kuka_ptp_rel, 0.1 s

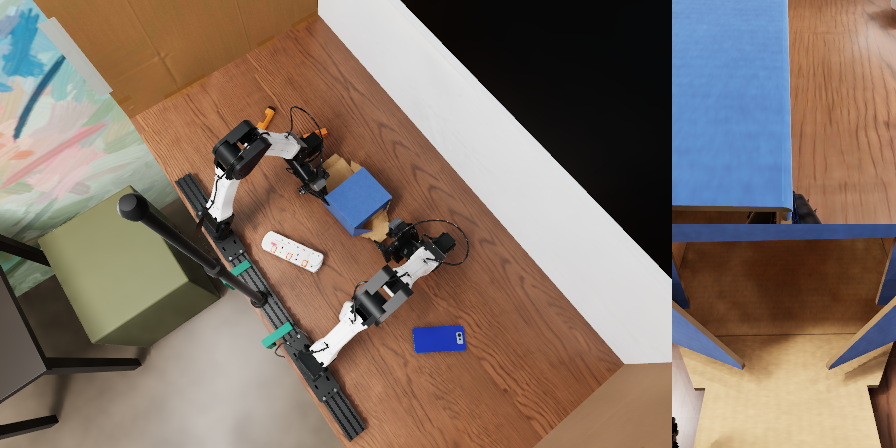R joints 5 137 98 -49 -59 -89, 429 -70 44, -6 85 -53, 100 8 1, 83. L joints 6 117 61 -37 71 95, 333 128 73, 8 -94 -34, -100 -8 -1, 2. Camera 56 -272 1349, 19 24 -95, 81 -59 1

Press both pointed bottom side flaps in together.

R: PTP_REL {A1 0.82, A2 0.34, A3 -0.16, A4 1.68, A5 -0.25, A6 1.39}
R: GRIP(83.6)
L: GRIP(0.0)
